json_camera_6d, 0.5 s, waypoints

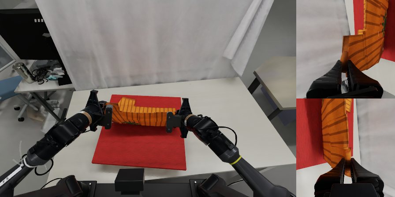R 133 72 672, -19 -11 98, 2 -99 -11, 11. L -188 27 620, 20 -32 93, -15 93 35, 11. Camera 889, -3 -63 -78
{"right": {"position": [0.133, 0.072, 0.672], "rotation": [-0.982, -0.004, -0.188, 0.024, -0.994, -0.106], "gripper": 0.011}, "left": {"position": [-0.188, 0.027, 0.620], "rotation": [0.970, 0.203, -0.135, -0.145, 0.926, 0.348], "gripper": 0.011}}

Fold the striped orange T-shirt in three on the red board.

{"right": {"position": [0.133, 0.139, 0.673], "rotation": [-0.981, -0.036, -0.191, 0.035, -0.999, 0.008], "gripper": 0.000}, "left": {"position": [-0.189, 0.090, 0.619], "rotation": [0.959, 0.163, -0.233, -0.109, 0.967, 0.231], "gripper": 0.000}}
